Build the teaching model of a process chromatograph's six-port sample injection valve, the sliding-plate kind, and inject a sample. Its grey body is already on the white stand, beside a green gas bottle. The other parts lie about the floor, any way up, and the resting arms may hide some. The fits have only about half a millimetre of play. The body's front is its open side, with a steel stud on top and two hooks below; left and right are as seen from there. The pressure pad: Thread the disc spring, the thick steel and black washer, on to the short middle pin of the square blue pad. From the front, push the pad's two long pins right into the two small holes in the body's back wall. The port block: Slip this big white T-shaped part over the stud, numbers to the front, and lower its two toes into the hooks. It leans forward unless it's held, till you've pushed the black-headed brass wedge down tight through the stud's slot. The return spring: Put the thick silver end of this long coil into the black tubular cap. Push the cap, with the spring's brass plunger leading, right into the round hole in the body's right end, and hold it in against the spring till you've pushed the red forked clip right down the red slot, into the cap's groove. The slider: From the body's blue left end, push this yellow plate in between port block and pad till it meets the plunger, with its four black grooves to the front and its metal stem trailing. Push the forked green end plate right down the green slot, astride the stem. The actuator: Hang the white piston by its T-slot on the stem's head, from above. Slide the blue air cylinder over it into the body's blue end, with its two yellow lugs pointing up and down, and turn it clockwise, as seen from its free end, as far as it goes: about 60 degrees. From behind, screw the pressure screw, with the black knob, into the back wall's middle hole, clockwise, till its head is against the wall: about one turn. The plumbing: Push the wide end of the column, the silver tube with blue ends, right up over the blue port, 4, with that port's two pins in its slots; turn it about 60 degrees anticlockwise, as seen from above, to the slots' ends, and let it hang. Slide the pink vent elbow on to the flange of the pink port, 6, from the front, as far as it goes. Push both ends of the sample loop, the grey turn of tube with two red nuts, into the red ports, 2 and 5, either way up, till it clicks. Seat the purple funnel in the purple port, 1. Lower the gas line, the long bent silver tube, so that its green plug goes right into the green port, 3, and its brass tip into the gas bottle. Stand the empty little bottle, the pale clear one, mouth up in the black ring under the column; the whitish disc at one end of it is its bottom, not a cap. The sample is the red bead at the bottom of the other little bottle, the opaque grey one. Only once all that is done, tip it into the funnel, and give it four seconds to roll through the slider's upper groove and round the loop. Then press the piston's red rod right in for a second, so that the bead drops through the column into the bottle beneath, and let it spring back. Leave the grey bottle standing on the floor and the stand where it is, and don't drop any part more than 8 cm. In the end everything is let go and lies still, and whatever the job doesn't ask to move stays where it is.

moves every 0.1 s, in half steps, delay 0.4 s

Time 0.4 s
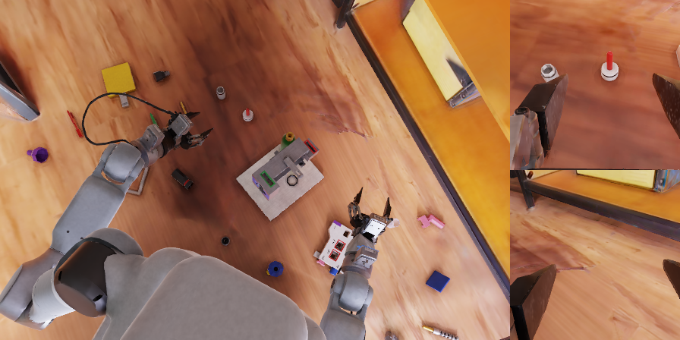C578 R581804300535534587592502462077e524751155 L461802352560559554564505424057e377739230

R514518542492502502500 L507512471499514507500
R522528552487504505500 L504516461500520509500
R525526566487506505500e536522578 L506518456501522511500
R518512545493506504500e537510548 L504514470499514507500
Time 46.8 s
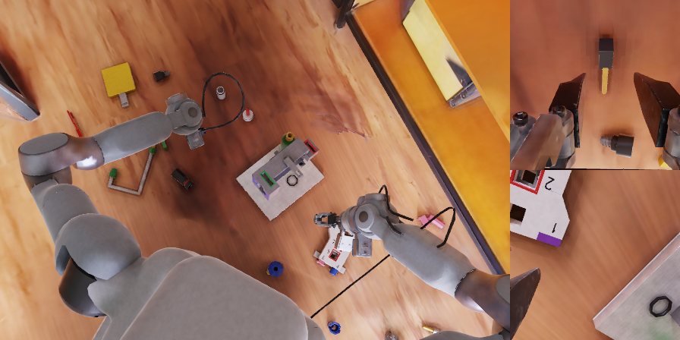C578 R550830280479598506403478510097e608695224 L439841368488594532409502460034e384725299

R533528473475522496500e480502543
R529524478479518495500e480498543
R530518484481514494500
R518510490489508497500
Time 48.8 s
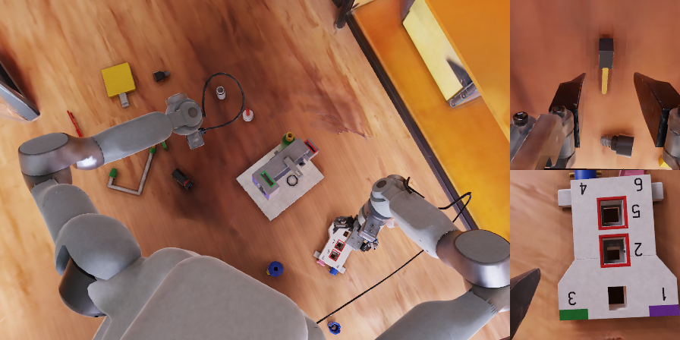C578 R565842265481593468416501554098e598697243 L439841368488594532409502460034e384725299

hold
hold
hold
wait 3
R491524491 L498526508
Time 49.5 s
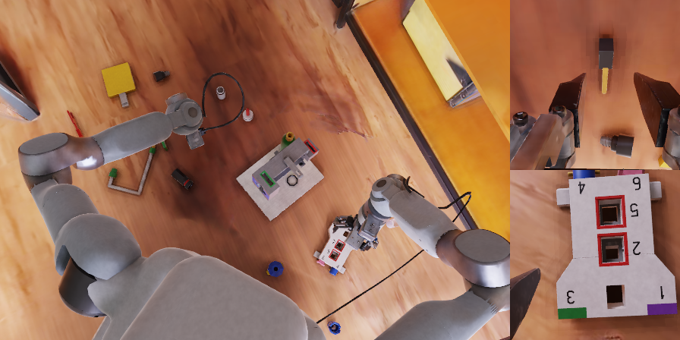C578 R565842265481593468416501554098e598698244 L439841368488594532409502460034e385726299

R482544485501498502500 L495546516
R477550478 L488550516
R485536485 L488536516
R491528491e484512516 L492528514
R493526492e483508519 L495526512
R499522489 L494522510
R500520491 L493518508
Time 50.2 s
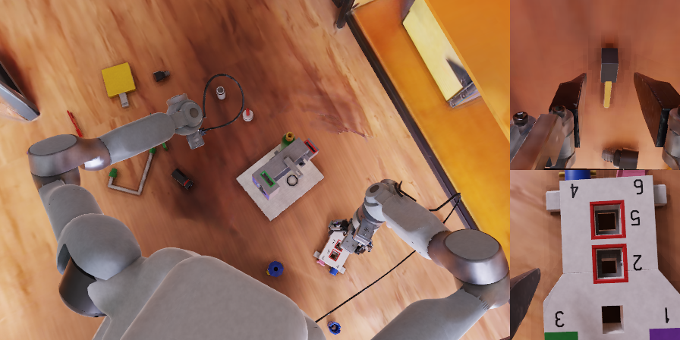C578 R562849262480592468415500553098e596702244 L439848370488594532409502460034e388729299

R498518492 L498514508
R497514495 L499512507
R499514494e491502512 L499512507
R497514495e487502514 L497514506
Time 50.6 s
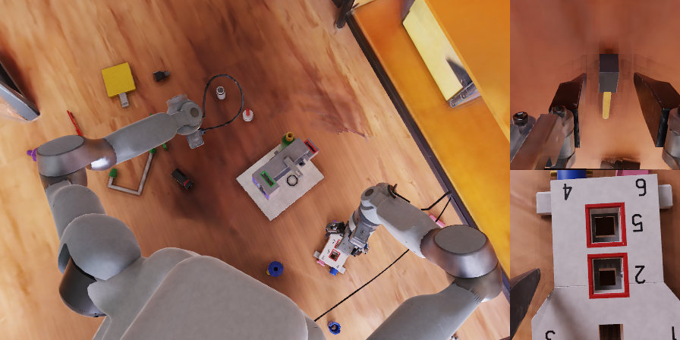C578 R561854261480593468415500553098e593704247 L438853372488594532409502459034e391731299

R502512495 L497512506
R501508497500500500460 L497506504498502501467
R498504496500500500460 L499500503498502501467
R499502498500500500460 L502500504500500500478
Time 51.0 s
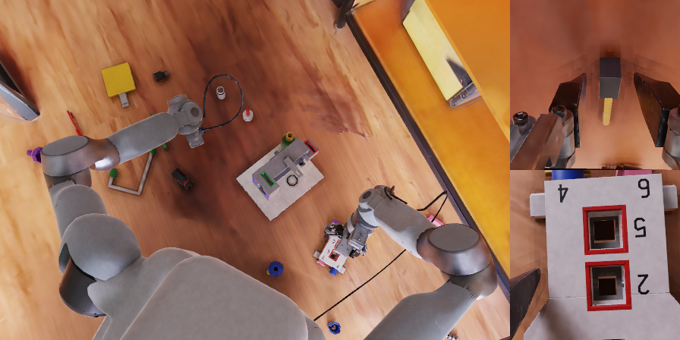C578 R560857260480592468415500553098e592706248 L437856373488594532409502459034e393732299

R499502498500500500460 L501500502500500500487
R499502498500500500460 L501500502500500500487
R499502498500500500460 L501500502500500500487
hold
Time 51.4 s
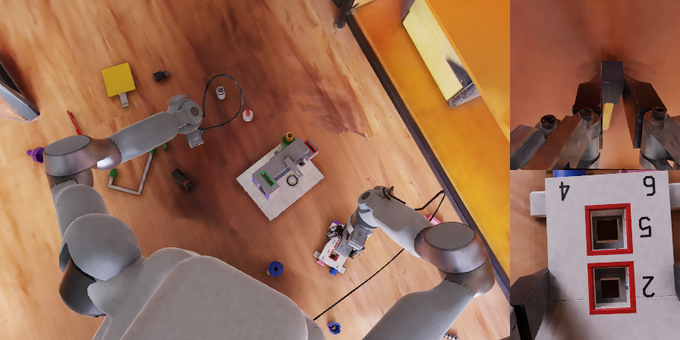C578 R560858260480593468415500553076e591707249 L437857373488594531408501460014e393732299

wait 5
R499490498 L500488500
R499478498 L500478500
R496440505505496502490 L507440496497500499490
R496412514512492500490 L514410492496498497490
R488428520517486502490e528422496 L534414488491498491490
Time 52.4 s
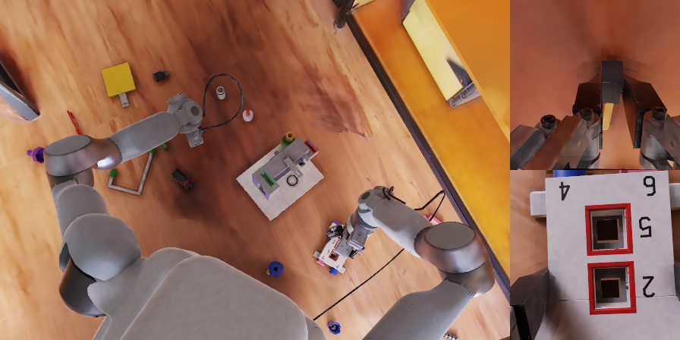C578 R560857260480593468415500553076e592705248 L437857374488594531408501460014e393732299

R481458519520484503490e514446501 L550436475484498488490
R480470513520484503490 L552446474484498488490
R488480507511492503490 L528466489492500493490
R489482508511492503490 L526464488492498493490
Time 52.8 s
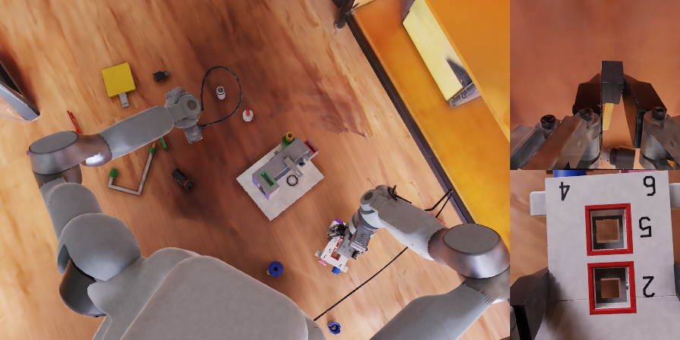C578 R560847262482594473413497549076e596696247 L438845371488595527409501458014e388727300

R489478517517488502490 L533456473484496491490
R483472519520486503490 L547444477483498489490
R487480509511492503490 L527464492492498493490
R487482509511492503490 L527466490492498493490
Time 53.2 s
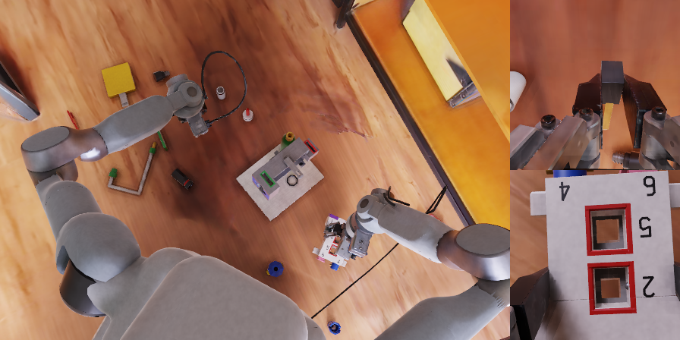C578 R557842265483597482409491540076e599689246 L446836366495598517410503457014e387725302

R487478518517486502490 L533458473484496491490
R482472521520486503490 L546444475484496488490
R488480511513492502490 L527464490492498493490
R489482508513492502490 L525466487492500493490
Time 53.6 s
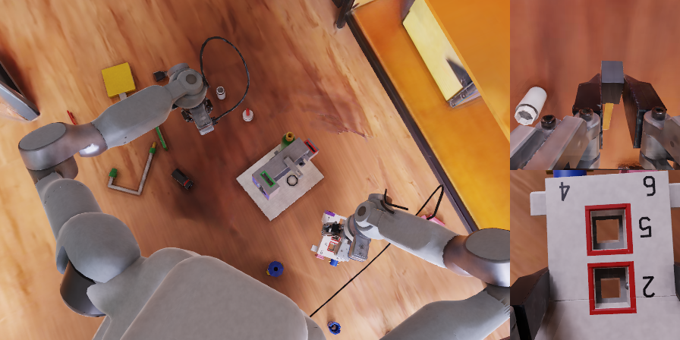C578 R555838268483598491406486531076e601685244 L453829361500600506411503455014e387723303

R486478517517488502490 L533458473485498492490e502480517
R482472521520486503490e505478493 L545448473483496489490e503474523
R489482513513492502490 L522468490493498495490
R491482509510492501490 L520470487493498495490
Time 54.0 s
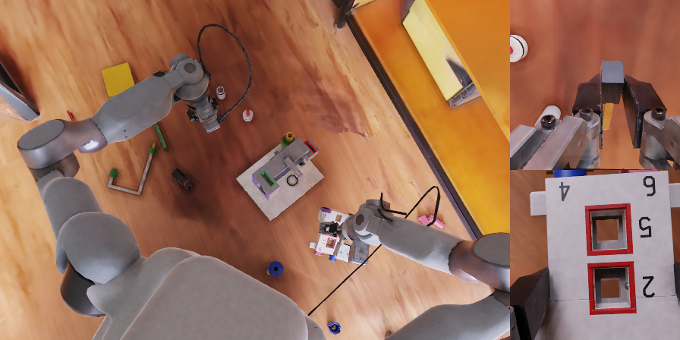C578 R552834271482598501404482521076e602682242 L460821356507600496412504452014e388722304

R488478516517488502490 L533458473485498492490
R483472523522486502490 L545446473483498489490e507476521
R489482508511492503490 L527466487492498493490e501470522
R488482511511492503490 L516470491491498496490
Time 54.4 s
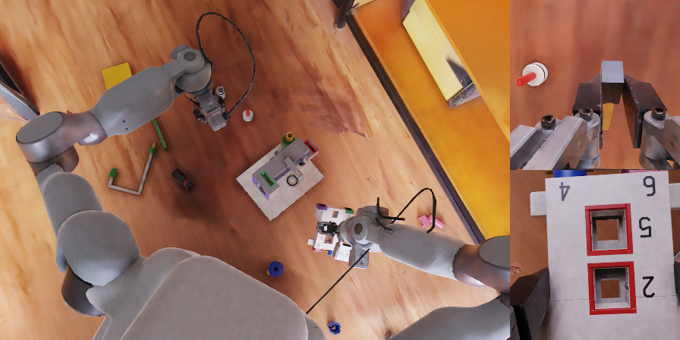C578 R550831274481598510403480511076e603680241 L467813351513598487413505450014e388719308

R490476519519486501490 L530460472485498492490
R484472520522486502490 L545450473483496489490
R489482508511492503490 L526468486490498494490e502472517
R488482511511492503490 L525470487490498494490e502466520
